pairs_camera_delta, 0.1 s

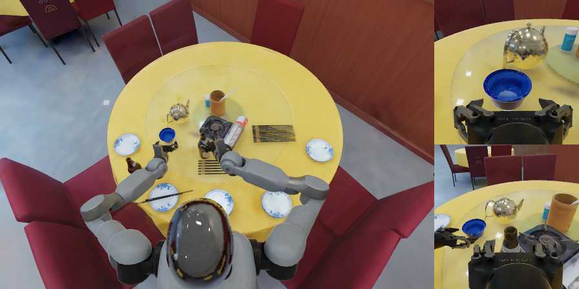R -64 -31 1323, -42 -38 82, 87 -42 25, 60. L -303 -23 1517, 1 -48 88, 100 -2 -2, 102. Camera 1352, -1 -52 -86

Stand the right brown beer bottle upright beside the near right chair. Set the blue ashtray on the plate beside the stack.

R: position x=-8 y=-5 z=+22 rotation rx=+0.0 ry=+0.2 rz=-0.2 | L: position x=-6 y=-15 z=+27 rotation rx=+0.0 ry=-0.5 rz=-0.2 grip=-1
